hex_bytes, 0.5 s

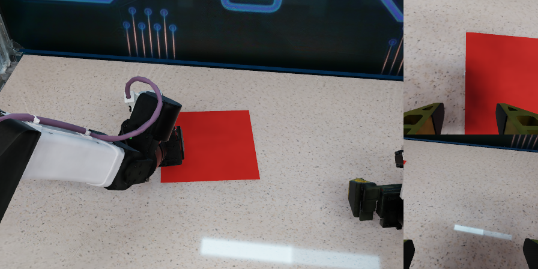R 311 615 470, -6 42 91, 100 -3 8, 93. L -80 642 587, 6 62 78, 99 -14 3, 46. Camera 705, 0 73 69, 100 0 0

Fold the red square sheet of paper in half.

8008008008008008000007ED8109F57F77957F18E2
